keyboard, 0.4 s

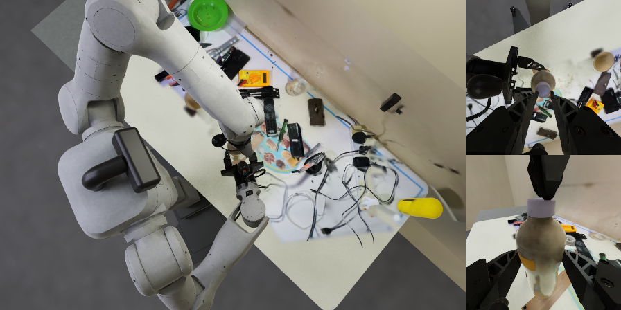R 16 979 200, -20 34 92, 98 0 22, 58. L 18 889 195, 1 100 0, -43 1 90, 28. Camera 1110, 0 99 17, 100 0 0

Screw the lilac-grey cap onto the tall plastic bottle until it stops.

R> a1 r1 x41 L> f1 e8 x5
